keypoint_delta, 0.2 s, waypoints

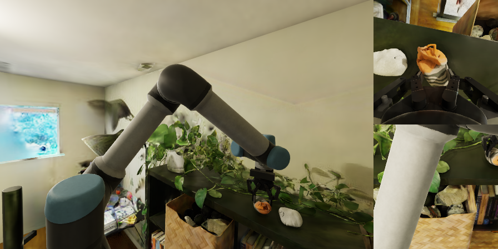R 352 370 653, 0 100 -1, -84 0 54, 51. Camera 413, 0 5 100, 100 -3 0

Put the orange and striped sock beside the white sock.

R504500499471499520533499481
